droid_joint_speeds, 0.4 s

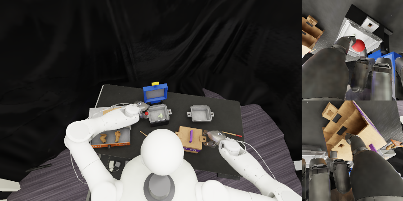R joints 90 -100 -27 123 -95 2 -7, 325 -323 141, 4 27 -96, -99 15 0, 38, tips -44 -75 204, -42 -125 202, -23 -72 106, -6 -78 95, 15 -80 89. L joints 108 -37 -35 97 -69 4 -25, 497 75 160, -2 -17 -98, 99 -13 0, 19, tips -42 85 197, -42 115 198, -18 76 104, 0 81 93, 21 83 87. Camera 10 32 1243, 48 1 -88, 2 -100 0

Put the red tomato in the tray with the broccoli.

[0.00, 0.00, 0.00, 0.00, 0.00, 0.00, 0.00, 1.00, 0.000, 0.000, 0.000, 0.000, 0.000, 0.000, 0.000, 0.000, 0.000, 0.000, 0.000, 0.000, 0.000, 0.000, 0.000, -0.26, 0.43, 0.07, -0.51, 0.05, -0.05, 0.06, 1.00, 0.000, 0.000, 0.000, 0.000, 0.000, 0.000, 0.000, 0.000, 0.000, 0.000, 0.000, 0.000, 0.000, 0.000, 0.000]
